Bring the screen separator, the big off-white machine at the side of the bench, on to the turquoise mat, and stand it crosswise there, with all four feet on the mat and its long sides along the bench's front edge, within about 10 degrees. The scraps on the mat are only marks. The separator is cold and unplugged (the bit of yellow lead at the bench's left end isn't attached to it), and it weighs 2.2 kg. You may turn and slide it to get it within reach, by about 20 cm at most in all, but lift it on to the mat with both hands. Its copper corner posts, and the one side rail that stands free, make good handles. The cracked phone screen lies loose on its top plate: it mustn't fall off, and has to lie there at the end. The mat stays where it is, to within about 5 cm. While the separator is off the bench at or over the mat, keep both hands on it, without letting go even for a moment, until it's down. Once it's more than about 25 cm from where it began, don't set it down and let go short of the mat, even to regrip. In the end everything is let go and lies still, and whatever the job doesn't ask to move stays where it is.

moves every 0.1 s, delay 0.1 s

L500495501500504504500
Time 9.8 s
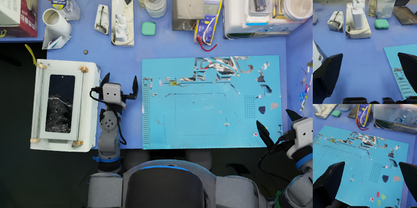C585 R569667254468557576594507534082e568664190 L465696288513535593599498487082e457685203

L501491502500508508500
L501485503499512512495
L501484503498514514495
L501484503498514516495
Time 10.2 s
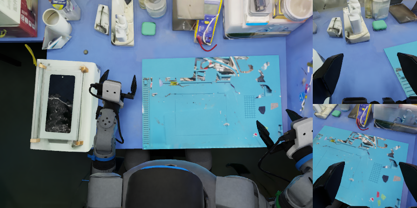C585 R569667254468557576594507534082e568664190 L465692289518537591597509477079e452684206

L501485503497514515500
L501486504496514515500
L500487504496514514500
L498491504494512513495
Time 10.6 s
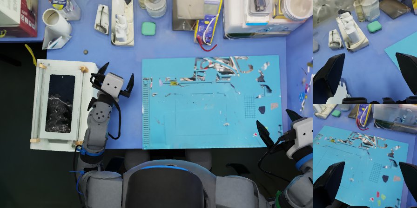C585 R569667254468557576594507534082e568664190 L466685291528545585586527457075e442679216

L497494505493510511495
L489497508489508510494
L482500510485506510500
L474500510482504510494
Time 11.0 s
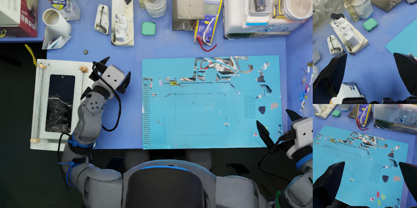C585 R569667254468557576594507534082e568664190 L464682294532558575575533442068e434671226

L471502509480503509500
L469501508479501508495
L470500507479500507500
L472499505480497505495
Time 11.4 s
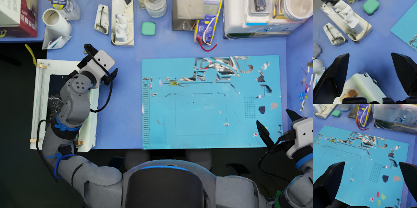C585 R569667254468557576594507534082e568664190 L455682296529578556568525431061e429658234

L473499503481494504500
L473498501482490503500
L473497501483488503500
L477496502488489502500
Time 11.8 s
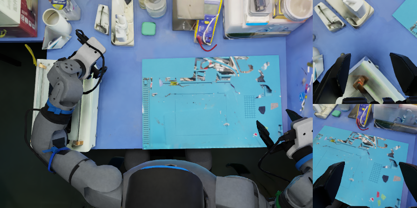C585 R569667254468557576594507534082e568664190 L449682296525588540570512430058e429649240

L479496502490490502495
L481494502492490502495
L482492504494490502500
L483493503494490502500
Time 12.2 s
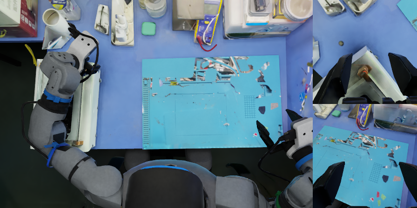C585 R569667254468557576594507534082e568664190 L444682296519594528577503436053e431644244

L489494504497493501500
L489493504497493501500
L489492504497492501500
L488491505497492501500
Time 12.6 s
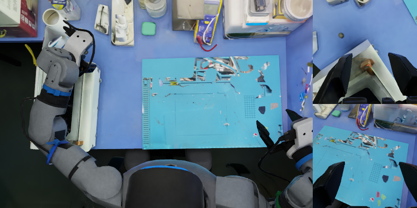C585 R569667254468557576594507534082e568664190 L442682296517596523580500440053e432642245

L491493504499494500500
L494493504501496500500
L496492505503497500500
L496492505503497500500
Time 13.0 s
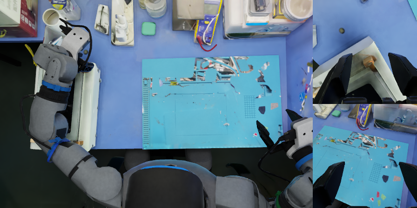C585 R569667254468557576594507534082e568664190 L440682295516597519582498443053e433640247

L496492506503497500500
L497492506503498500500
L498493504503498500500
L499495502
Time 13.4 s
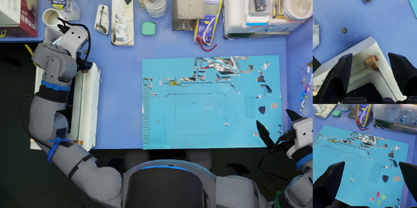C585 R569667254468557576594507534082e568664190 L439680296515597521583499445053e433640247

L499497502
L499499501
hold
hold
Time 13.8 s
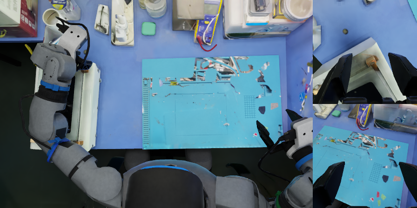C585 R569667254468557576594507534082e568664190 L439680296515596522584499445053e433640247

hold
L498501496500500500495
L496502491500500500495
L496505488499500499492
L498506487499501499494
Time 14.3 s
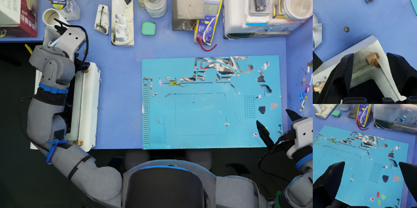C585 R569667254468557576594507534082e568664190 L437680294514596522584501446046e431641245

L501511492499501499493
L502515496500501499495
L503518499500500498494
L503518499
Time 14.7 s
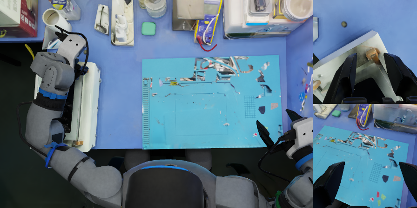C585 R569667254468557576594507534082e568664190 L437685292514597522584501446038e430643243

L503514500500501498495
L502511500
L502508499500500499495
L502508498
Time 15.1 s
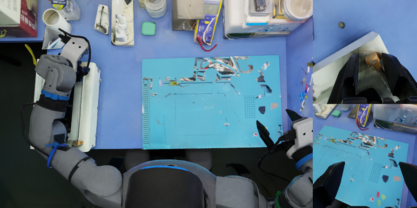C585 R569667254468557576594507534082e568664190 L437688293515596523583500445032e430645243

L501506498499500500468e499498499
L500506498498500500469e499497500
L498507497498500501476
L499506497498501500476
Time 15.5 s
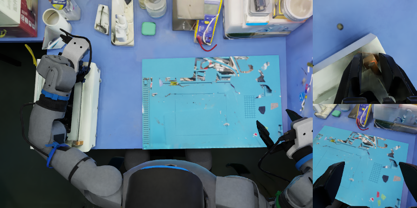C585 R569667254468557576594507534082e568664190 L438688293516596523583500445025e430645243

L499506498499501500476
L505501497499502500490
L511496496499504500490
L519493495498507500490
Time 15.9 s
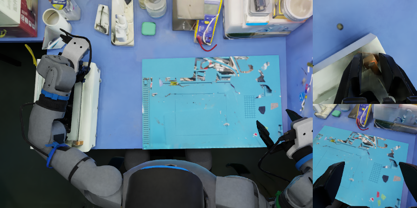C585 R569667254468557576594507534082e568664190 L438688293514596523583501445025e430645243

L528490494499509499490
L534491495500511498490
L537492497502512497490
L538493498502513497478
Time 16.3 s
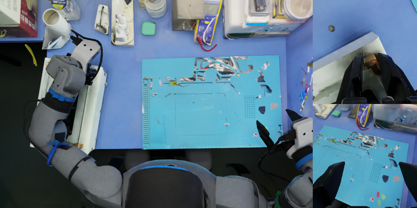C585 R569667254468557576594507534082e568664190 L444688290514597519580501439022e431644244

L540493497502514496479
L542493496502514496479
L543494494502514495490
L542493493502514495490
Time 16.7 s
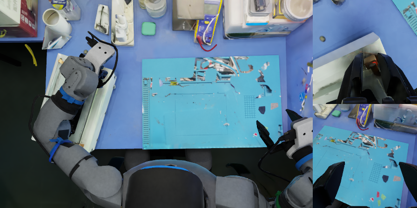C585 R569667254468557576594507534082e568664190 L453688289514597518573502432022e433645246

L542493493502514494490
L541493492502515494490
L541493490502515494490
L500500500500500500490
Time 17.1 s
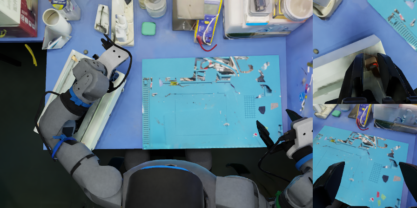C585 R569667254468557576594507534082e568664190 L461687287517597518567502425020e435646248

L500500500500500500490
L490500504500497501494
L489502502
L490502501e497499497
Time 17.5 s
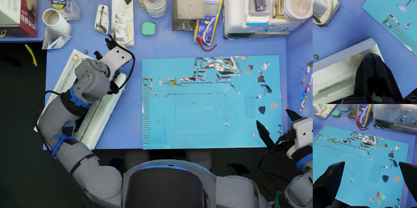C585 R569667254468557576594507534082e568664190 L463686288520596519564502423000e435646248

L495504498
L497504497
L497504497
L497504497
L497499497498500501520
L497494497497501501520
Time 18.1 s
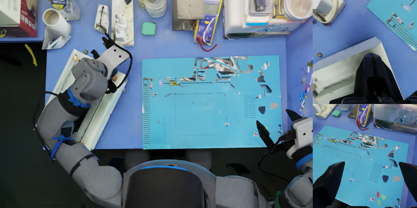C585 R569667254468557576594507534082e568664190 L462685289519596521564504423003e434645248

L496491495496503500528
L497491494496505498517
L497491492497506498521
L497490494499506498514
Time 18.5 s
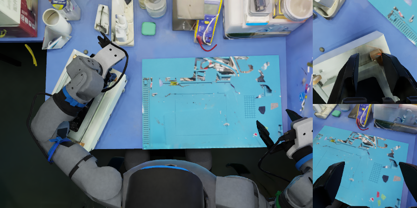C585 R569667254468557576594507534082e568664190 L459683287517597517563502423037e433641247

L500493496499505498507
L504496498500504498500
L505497500500503498500
L504497500
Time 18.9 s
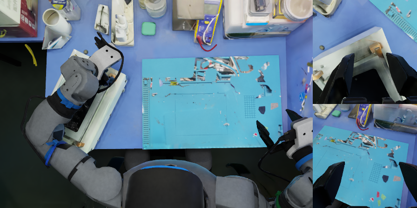C585 R569667254468557576594507534082e568664190 L457681286519597515561501421047e431639245

L504497500
L504497501
L503498501
L502498501
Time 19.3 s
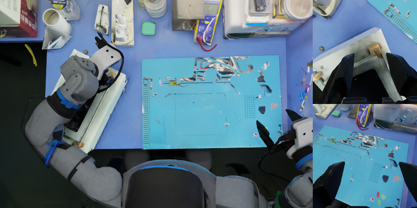C585 R569667254468557576594507534082e568664190 L458681286519597515560500420047e431639245

hold
hold
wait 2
L504503499500501499500
L507506497501502498500
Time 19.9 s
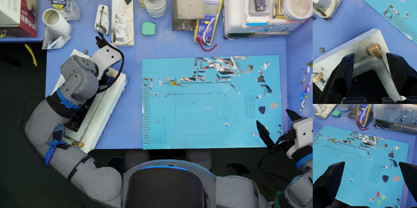C585 R569667254468557576594507534082e568664190 L458680286520597515560500420047e431639245

L507511497500502498493
L506513498500502499493
L503515499501502500491
L501517500501501500494
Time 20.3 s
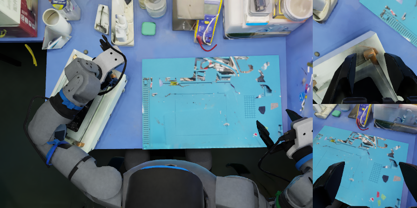C585 R569667254468557576594507534082e568664190 L460685285523596514558499419038e431642245

L501514500501501500495
L501510501
L500507501500500500495
L500507500
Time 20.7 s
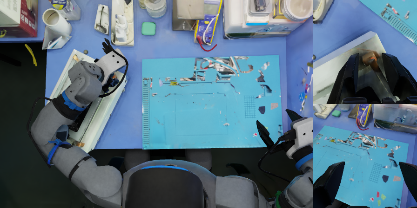C585 R569667254468557576594507534082e568664190 L461688285523596515557499418033e431645244

L500507499499500501468
L500506498499500501470e500498500
L499507498499500502475e500498500
L499507498499501501475
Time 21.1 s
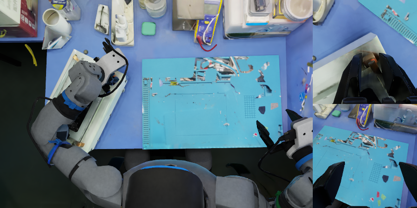C585 R569667254468557576594507534082e568664190 L461688285524596516557499418026e431645245

L499506498499501501475
L505503495499502501490
L512500491499504501490
L519498486500507501490
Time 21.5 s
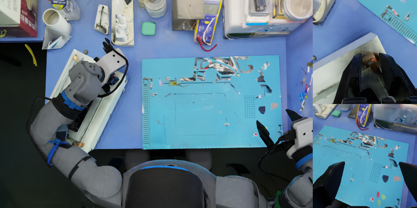C585 R569667254468557576594507534082e568664190 L461688285521596517558501419025e432644245

L528496482499510498490
L533496479499512496490
L532497481500512495490
L532497481500513494478
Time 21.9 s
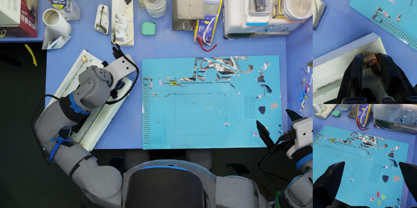C585 R569667254468557576594507534082e568664190 L468688280522596515551502414022e433646246

L531497482501513494479
L531499481500513493539
L500500500500500500539
L500500500500500500530
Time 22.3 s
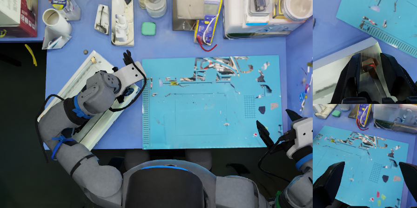C585 R569667254468557576594507534082e568664190 L476687276529595513542499409049e434647247

L490502505500497502511
L503503497
L501503497
L499502498
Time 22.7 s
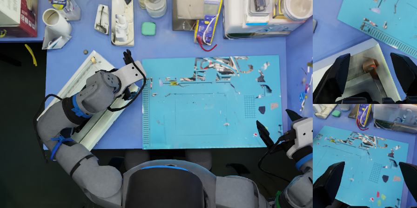C585 R569667254468557576594507534082e568664190 L473687279527595515545501411060e434646247

L499502498
L500492498500500498495
L500482499502500495495
L501472500503500493493
L501469501504500493500
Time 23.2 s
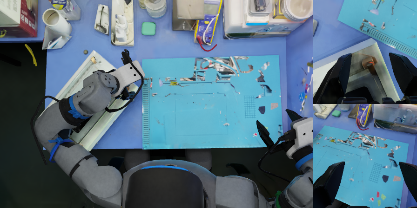C585 R569667254468557576594507534082e568664190 L473684278530594516545501411055e433644246

L498478499502501497500
L494488498500501501500
L484495495498503508500e493475492
L475499492497505513500e492471489
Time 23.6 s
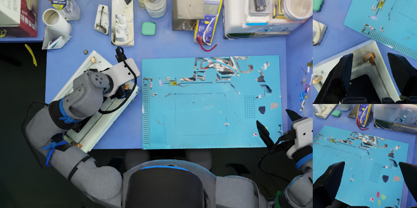C585 R569667254468557576594507534082e568664190 L471675278531593519543504410051e430638243

L467503488495505516500
L464508486494506517500
L459505489496506518495
L457504489496506518495
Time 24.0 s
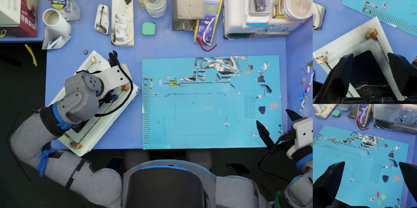C585 R569667254468557576594507534082e568664190 L461674274517598513537506407050e428630239

L469504492497504513500
L469505491497503511500
L465503490498503511500
L468501493499503509500
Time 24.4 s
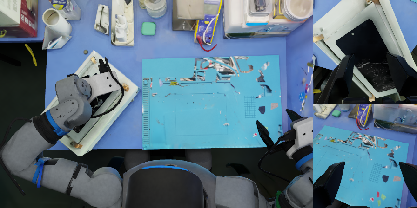C585 R569667254468557576594507534082e568664190 L449675270503600509531507405047e426627233

L469502492498502506500
L466502490498500503500
L473501494
L474502492498498500500
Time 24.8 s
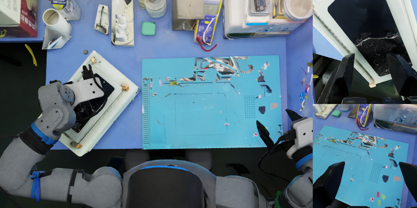C585 R569667254468557576594507534082e568664190 L437674266497600507531508405047e423627223

L469503490498496499500
L471503490499495499500
L471504490499495498500
L467504488498492496500
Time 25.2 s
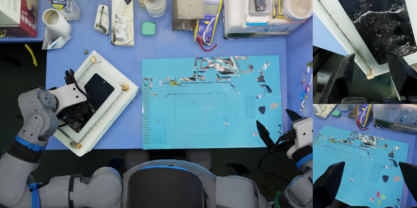C585 R569667254468557576594507534082e568664190 L428675262500600506535506407047e422627215

L469504488498492496500
L474504489498493496500
L477504489498493496500
L478504489498492496500
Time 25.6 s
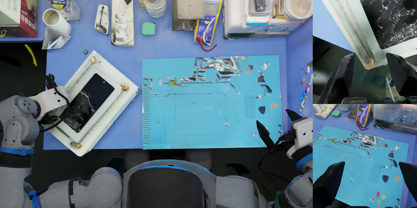C585 R569667254468557576594507534082e568664190 L419675259503600507544505410047e422627211

L482504491498493496500
L488503493498495497500
L490503494498496498500
L490503494499496498500
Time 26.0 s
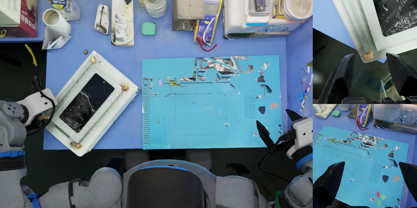C585 R569667254468557576594507534082e568664190 L413676256506600507550502413047e422627209

L490503494499496498500
L491503494499496498500
L491503494498496498500
L491503494498496497500
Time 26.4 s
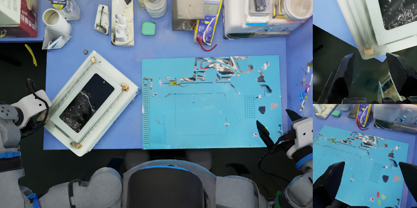C585 R569667254468557576594507534082e568664190 L410676255508599507553502415047e422627209

L492503495498496498500
L496503496498498499500
L498502497e501495501
L499502498
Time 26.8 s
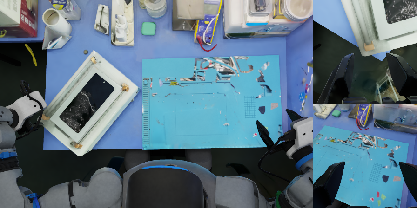C585 R569667254468557576594507534082e568664190 L409677254510599506556500417047e422627209

L500499502
L501498504
hold
hold
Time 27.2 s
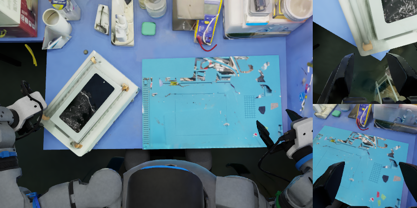C585 R569667254468557576594507534082e568664190 L409677254510599506555499417047e423626209

hold
hold
hold
R499500501e500501501
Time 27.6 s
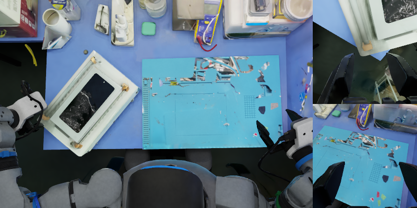C585 R569667254468557576594507534082e568664190 L409677254510599505556499417047e423626209

R497501504501499502500e500502503
R494502508502497504500e500505507
R490504513503494507500e499508511
R487505517504492509500e499511515
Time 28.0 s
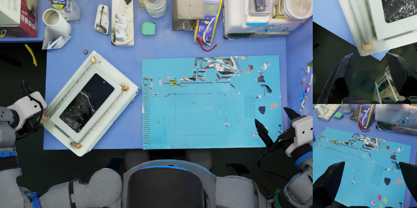C585 R567668256463553576592511537082e568665193 L409677253510599505556499417047e423626209

R483506521504491511500e499512519
R478506525504489512500e498513523
R472506528505486513500e497513527
R466506531505483513500e495513531
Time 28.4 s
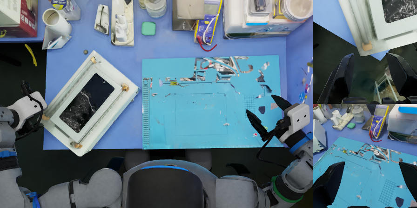C585 R561669264448543574585520548082e567669200 L409677253510599505556499417047e423626209

R459505532505480513500e494512535
R451503532504478512500e493510539
R444501531504475510500e491507541
R437499529504473508500e489504544
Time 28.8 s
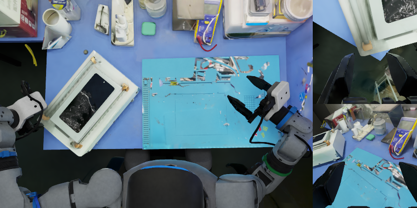C585 R546669275426528562567529568082e564673213 L409677253510599505556499417047e423626209

R431498525504471505500e487501545
R426496519504469502500e484497546
R423495512505467499500e482492546
R422496505505467496500e480488545
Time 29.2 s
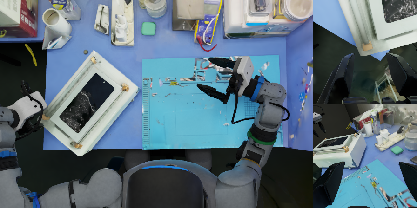C585 R521667284408519534538529588082e559673229 L409677253510599505556499417047e423626209

R423497497506467492500e478484543
R426499491508467488500e476480541
R431503485509468485500e475477538
R438508482511469482500e474474534
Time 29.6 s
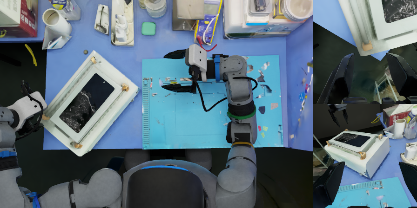C585 R492665282404528494499518598082e549666245 L409677253510599505556499417047e423626209

R447511480512471479500e474472530
R456514481514473477500e473470526
R465517484515476477500e474470521
R474518488516479477500e475470517
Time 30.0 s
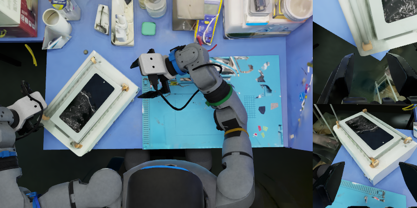C585 R477669276418551473473507596082e541658254 L409677253510599505556499417047e423626209

R482518492517482477500e476470513
R489516497517484477500e477471510
R494513501517486478500e478473507
R498510505517488480500e480475505
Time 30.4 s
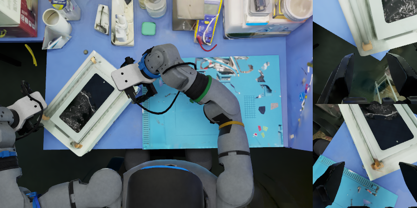C585 R471675273442576470453499588082e533648259 L409677253510599505556499417047e423626209

R501507508516490482500e483478503
R502504509514492485500e485481502
R502501509512494488500e488484501
R501499508509496491500e491487500
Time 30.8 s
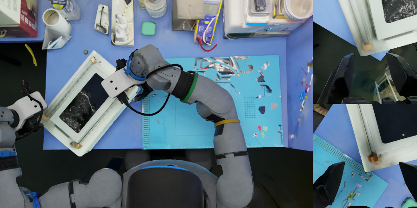C585 R472679275462590479443495582082e527641260 L409677254510599505556499417047e423626209

R500497506507497495500e493491500
R499496504504498498500e496494500
R498494503503498499500
R497493502503499500500
